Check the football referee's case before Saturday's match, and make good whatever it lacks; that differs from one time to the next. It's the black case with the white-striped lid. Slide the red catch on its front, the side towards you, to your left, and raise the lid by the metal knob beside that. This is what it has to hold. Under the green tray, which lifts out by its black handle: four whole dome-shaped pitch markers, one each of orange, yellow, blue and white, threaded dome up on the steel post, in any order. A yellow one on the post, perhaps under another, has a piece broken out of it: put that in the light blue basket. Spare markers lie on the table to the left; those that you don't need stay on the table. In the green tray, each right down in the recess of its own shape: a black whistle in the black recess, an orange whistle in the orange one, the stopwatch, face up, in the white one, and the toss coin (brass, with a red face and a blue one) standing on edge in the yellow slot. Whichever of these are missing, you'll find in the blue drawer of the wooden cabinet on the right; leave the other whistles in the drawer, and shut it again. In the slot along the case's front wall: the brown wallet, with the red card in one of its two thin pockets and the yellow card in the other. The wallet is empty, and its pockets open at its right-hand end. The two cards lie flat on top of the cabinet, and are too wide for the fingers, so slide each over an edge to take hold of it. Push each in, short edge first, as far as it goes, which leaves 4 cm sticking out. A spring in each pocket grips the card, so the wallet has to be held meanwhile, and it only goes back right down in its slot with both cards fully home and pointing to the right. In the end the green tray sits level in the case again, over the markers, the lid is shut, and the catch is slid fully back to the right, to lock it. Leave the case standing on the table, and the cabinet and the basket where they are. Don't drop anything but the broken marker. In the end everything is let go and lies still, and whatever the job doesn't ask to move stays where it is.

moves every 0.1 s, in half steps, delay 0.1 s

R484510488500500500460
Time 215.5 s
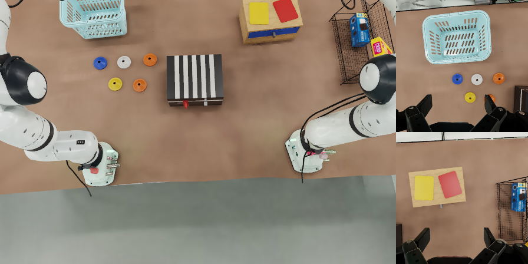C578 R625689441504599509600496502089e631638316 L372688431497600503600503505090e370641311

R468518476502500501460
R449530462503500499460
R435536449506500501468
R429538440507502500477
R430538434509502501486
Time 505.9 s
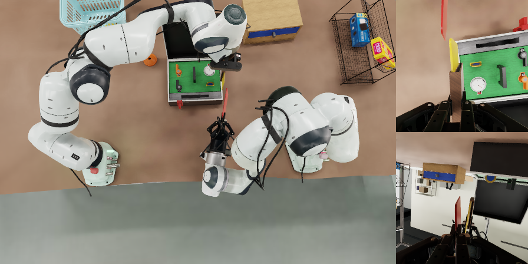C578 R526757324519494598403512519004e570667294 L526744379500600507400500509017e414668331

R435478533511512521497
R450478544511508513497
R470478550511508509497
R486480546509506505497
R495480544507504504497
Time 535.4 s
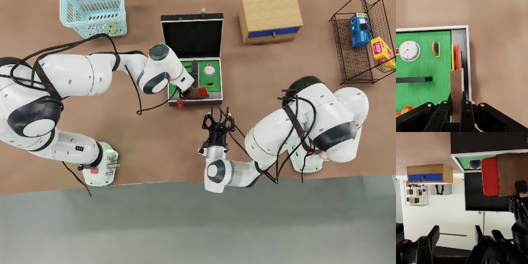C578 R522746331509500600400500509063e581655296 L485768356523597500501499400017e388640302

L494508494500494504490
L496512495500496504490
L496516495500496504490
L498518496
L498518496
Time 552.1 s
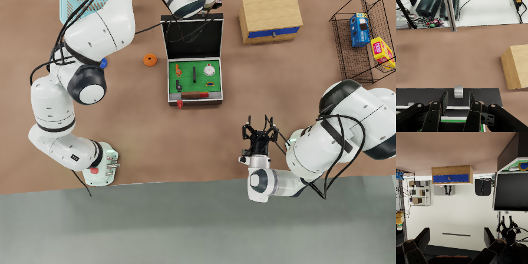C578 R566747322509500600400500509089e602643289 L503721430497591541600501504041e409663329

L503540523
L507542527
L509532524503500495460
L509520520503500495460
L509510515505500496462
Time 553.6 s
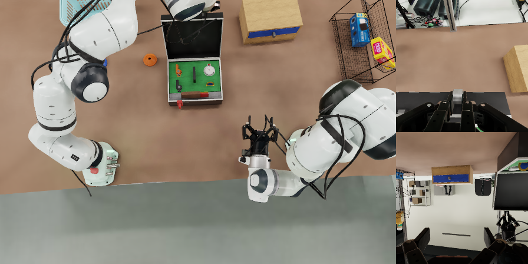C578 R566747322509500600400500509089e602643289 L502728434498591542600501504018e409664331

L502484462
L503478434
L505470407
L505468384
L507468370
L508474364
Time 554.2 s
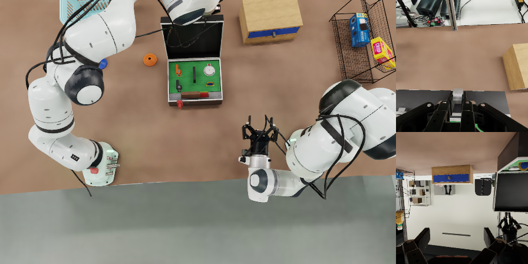C578 R566747322509500600400500509089e602643289 L503726427497590544600500506018e407660327

L506480363
L506488363
L506494363494502499490
L507502361494502499490
L507508361494502499490
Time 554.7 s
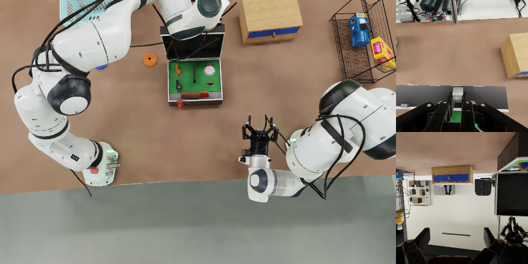C578 R566747322509500600400500509089e602643289 L504723410497589545600501506018e403651318

L507516361492502498490
L506522363492502498490
L507530366492502498490
L506536368490502496490
L507544370490502496490
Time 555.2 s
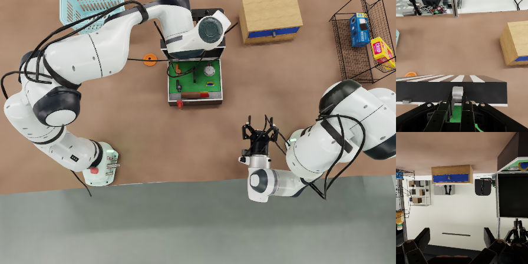C578 R566747322509500600400500509089e602643289 L504726392497589546600501505018e400646310

L507550373490502496490
L507556378490500496490
L507562380490500496490
L506568387491500499490
L506570394492502498490
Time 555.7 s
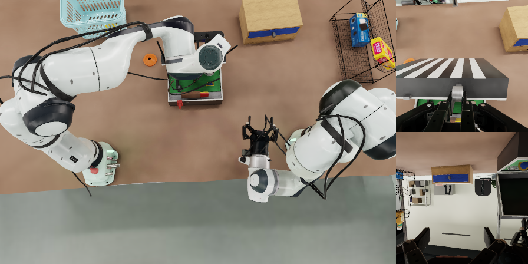C578 R566747322509500600400500509089e602643289 L505733375497589545600501505018e398643304

L506574403492502498490
L505576412494502499490
L504578420
L505578426
L504584432
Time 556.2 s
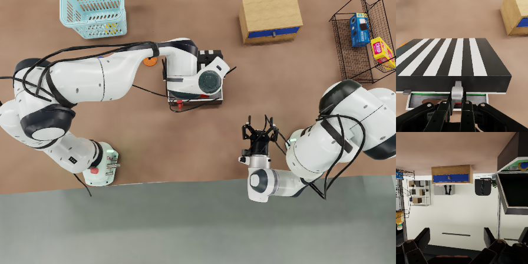C578 R566747322509500600400500509089e602643289 L506746360498590543600500505018e399643302

L505588435
L503592441
L503594448
L504592455
L503586464
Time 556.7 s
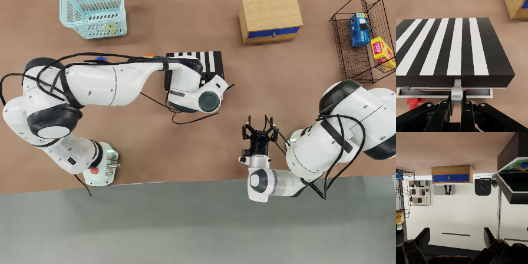C578 R566747322509500600400500509089e602643289 L506761350499590543600500504018e403645303

L502568473
L503558480
L501546487
L501538491
L501532494
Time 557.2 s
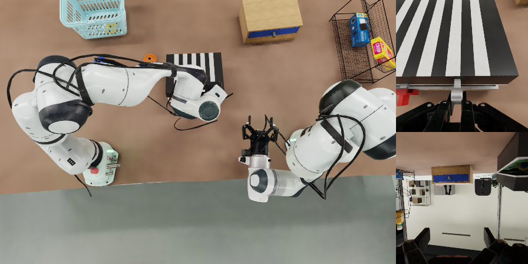C578 R566747322509500600400500509089e602643289 L506773346498591542600500504018e407648307

L501528494
L500524496
L500522496
L502522497
L502522497
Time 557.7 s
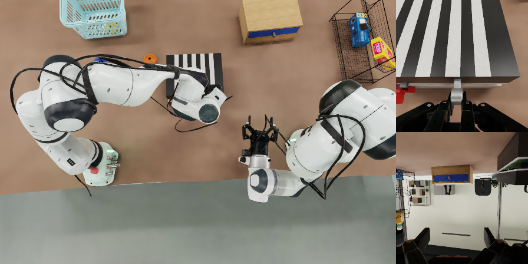C578 R566747322509500600400500509089e602643289 L507778345499591542600500504018e409650309

L501516498
L501510498
L500504500
hold
hold
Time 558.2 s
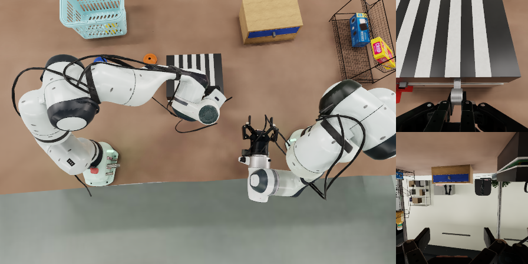C578 R566747322509500600400500509089e602643289 L507780344499591541600500504017e410651309

hold
hold
hold
L500498500500498500519
L500496500500498500519
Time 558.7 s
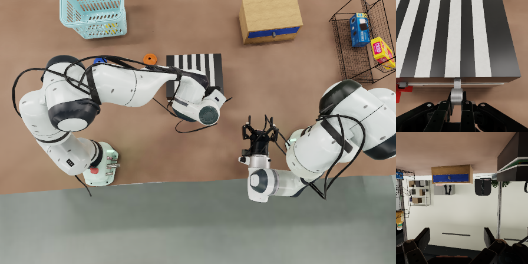C578 R566747322509500600400500509089e602643289 L507780344498591542600500504017e411651309

L500496500500498500519
L501496498500500500512
L502496497
L502498497
L502498497
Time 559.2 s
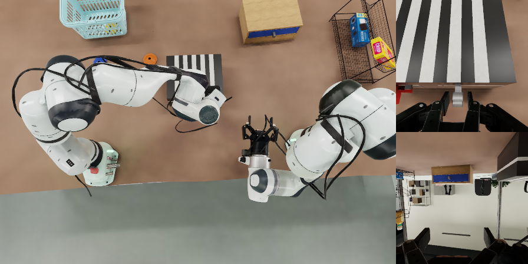C578 R566747322509500600400500509089e602643289 L507780345498591542600500504036e410651309

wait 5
L499482490
L499464483
L492442471499500502509
L483424466501500503509
L455438470501502503507
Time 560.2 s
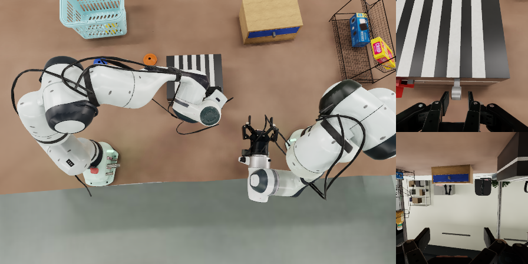C578 R566747322509500600400500509089e602643289 L508776342498591541600499506042e409649307

L426462479
L401490486502504504500
L388508492
L388516492
L394516494498506499500
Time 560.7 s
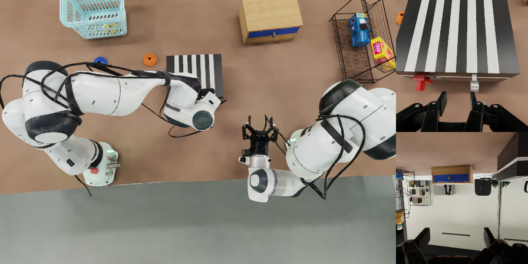C578 R566747322509500600400500509089e602643289 L497771338496590543600501507045e402644300

L417508494499506497500
L427504493499506497500
L436502494
L440504494
L447504495
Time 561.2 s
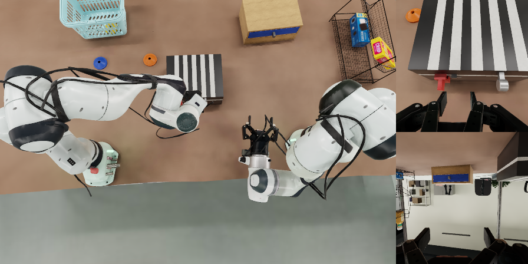C578 R566747322509500600400500509089e602643289 L485773337496590543600501506045e395640294

L459502498
L465502500
L469502500
L469502500
L469502500
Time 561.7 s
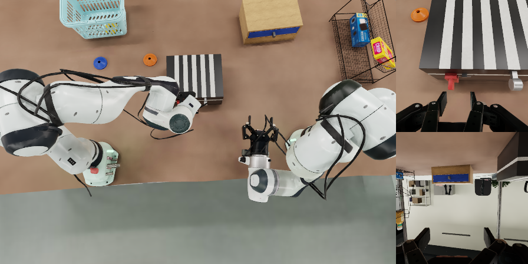C578 R566747322509500600400500509089e602643289 L479774336496590543600501506045e392639291

L469502500
L471502498
L477500500
L481500500
L487500502
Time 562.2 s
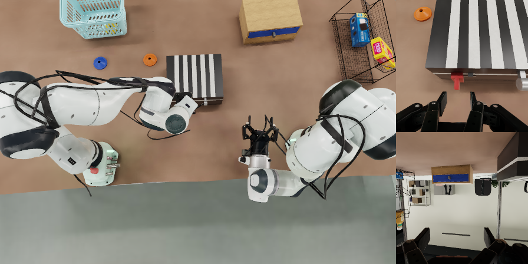C578 R566747322509500600400500509089e602643289 L476774336496590543600501507045e390638290

L490500501
L490500501
L490500501
L490500501
L492498502
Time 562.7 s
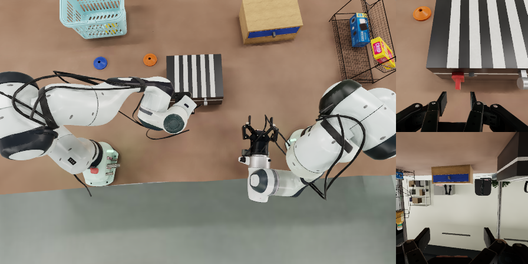C578 R566747322508500600400500508089e602643289 L475775336497591542600501505045e389638289

L496498500
hold
hold
hold
L504502498
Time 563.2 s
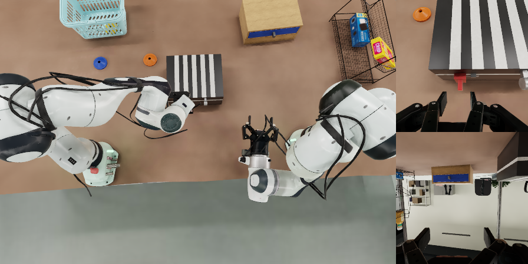C578 R566747322508500600400500508089e602643289 L474774336498591542600500504045e388637288

L504502498
L504502498
L504502498
L504502498
L504502498
L503516507
L502532515
L503548523
L502558532
L507564535
L512566538
L530550532
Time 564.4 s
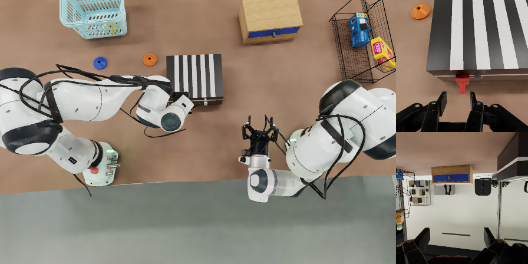C578 R566747322508500600400500508089e602643289 L472781339497591542600502503045e392639293

L544536524
L557522518
L560514518
L561510516
L559508515505496499500
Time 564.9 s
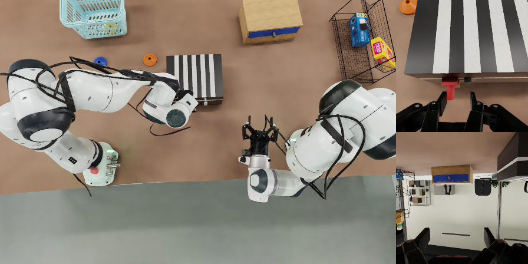C578 R566747322508500600400500508089e602643289 L478785341498592540600500503045e397642301

L558508512504496500500
L560508513504496500500
L548508513504496500500
L535508512504496500500
L523508512504496500500
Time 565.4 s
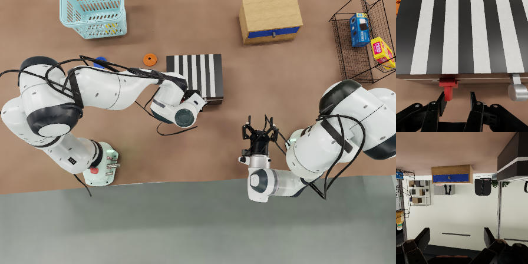C578 R566747322508500600400500508089e602643289 L485786342498592540600500503045e401644304

L517506510
L504496505
L493488500
L485468491
L475450480
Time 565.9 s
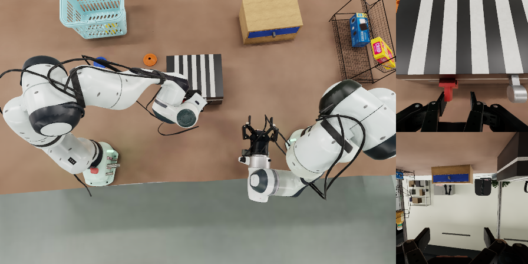C578 R566747322508500600400500508089e602643289 L486786342497591540600501504045e401644304

L471428471504498498540
L468412469505500499540
L465402469506502501540
L464398471505502503534
L463410475507502504525
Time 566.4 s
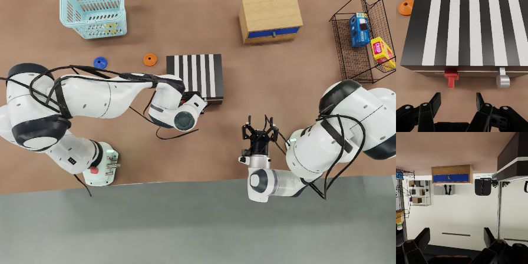C578 R566747322508500600400500508089e602643289 L486775335499592540600498505069e395640296

L466424479507500504516
L467452489507500504508
L471474494
L472490499
L474498500
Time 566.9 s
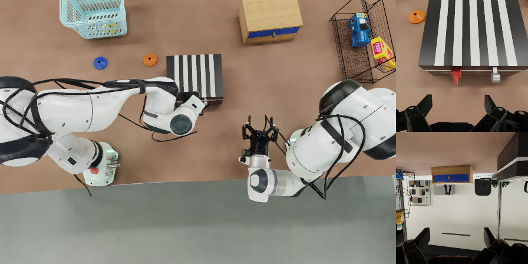C578 R566747322508500600400500508089e602643289 L485764332500591542600498505090e388637286

L476498502
L477496503
L482494503
L486494503
L493494503
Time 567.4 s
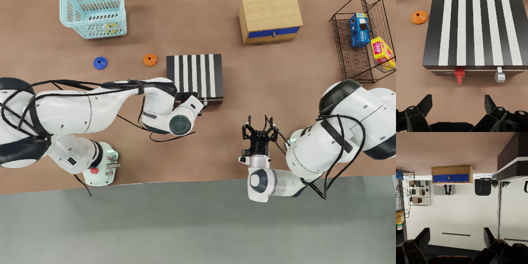C578 R566747322508500600400500508089e602643289 L483764332498591542600500505090e387637285

L496498502
hold
hold
hold
hold
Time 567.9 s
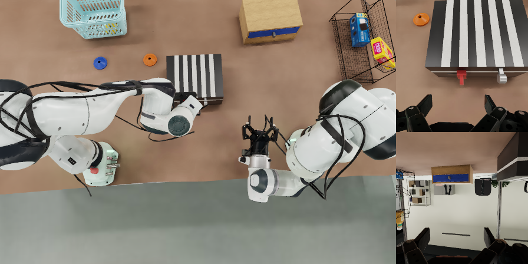C578 R566747322508500600400500508089e602643289 L482763332498590543600500505090e386637283

hold
L503502499
L504502498
L504502498
L504502498
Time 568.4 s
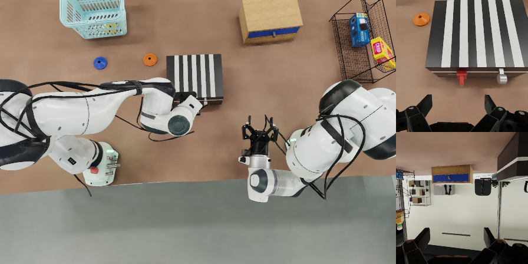C578 R566747322508500600400500508089e602643289 L482763332498590543600500505090e386637283

L503502499
hold
hold
L503502499
L503502499
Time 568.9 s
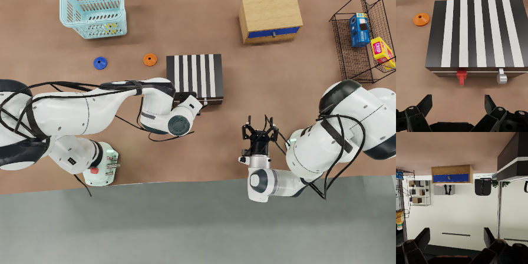C578 R566747322508500600400500508089e602643289 L482763332498590543600500505090e386637283

L503502499
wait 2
L504500500
L504500500
L504498500
L504498500
L504498500
done
